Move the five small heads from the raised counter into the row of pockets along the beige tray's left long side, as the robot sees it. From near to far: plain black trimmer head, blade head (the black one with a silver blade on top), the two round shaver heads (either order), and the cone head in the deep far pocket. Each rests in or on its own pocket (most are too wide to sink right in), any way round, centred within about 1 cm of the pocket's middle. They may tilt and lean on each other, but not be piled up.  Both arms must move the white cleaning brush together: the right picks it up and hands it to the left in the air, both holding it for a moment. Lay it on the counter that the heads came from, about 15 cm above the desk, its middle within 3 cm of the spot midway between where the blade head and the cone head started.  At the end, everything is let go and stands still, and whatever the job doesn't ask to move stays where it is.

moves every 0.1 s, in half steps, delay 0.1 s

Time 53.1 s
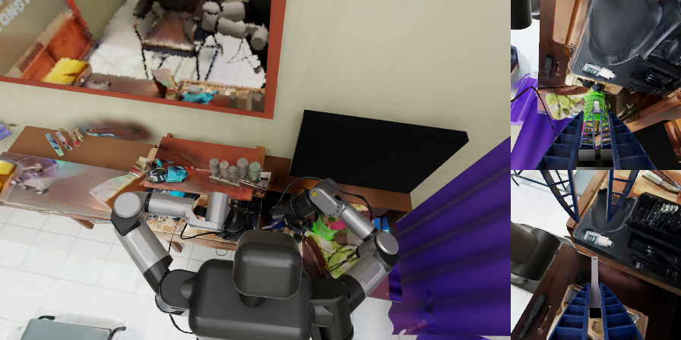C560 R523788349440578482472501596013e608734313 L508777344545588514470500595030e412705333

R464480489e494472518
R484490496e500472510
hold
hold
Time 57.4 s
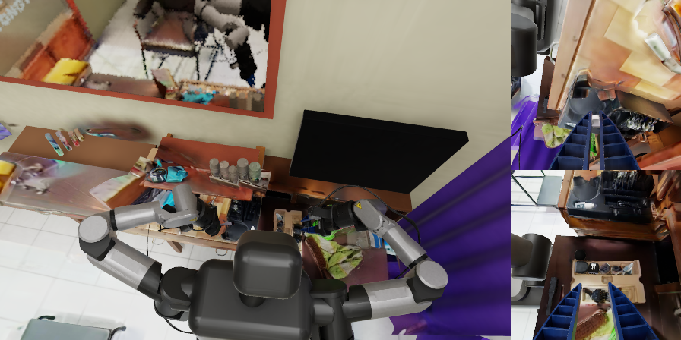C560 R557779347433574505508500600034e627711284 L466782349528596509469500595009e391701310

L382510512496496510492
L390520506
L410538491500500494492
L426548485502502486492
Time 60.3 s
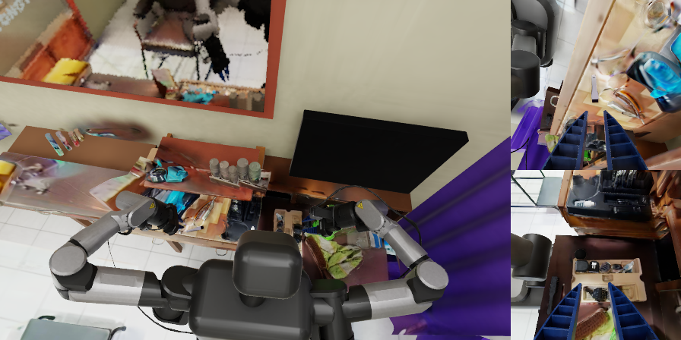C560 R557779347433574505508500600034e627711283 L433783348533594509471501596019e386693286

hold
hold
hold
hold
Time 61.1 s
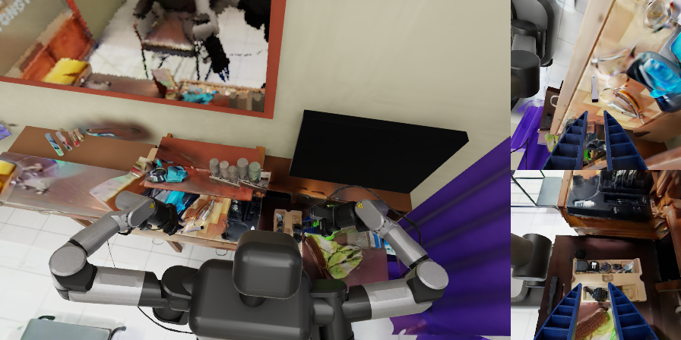C560 R557779347433574505508500600034e627711283 L433782348533594509471501596019e386693286

hold
hold
hold
hold
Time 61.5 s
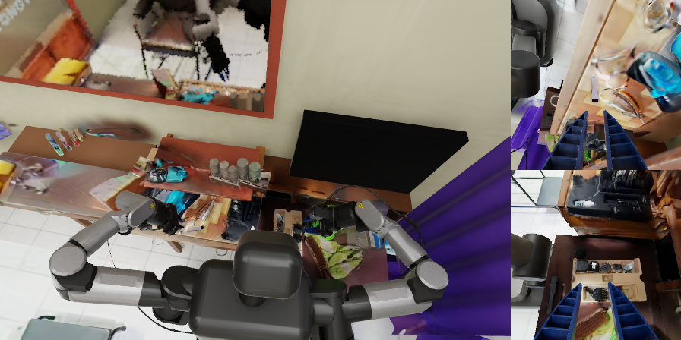C560 R557779347433574505508500600034e627711283 L433782348533594509471501596019e386693286

done
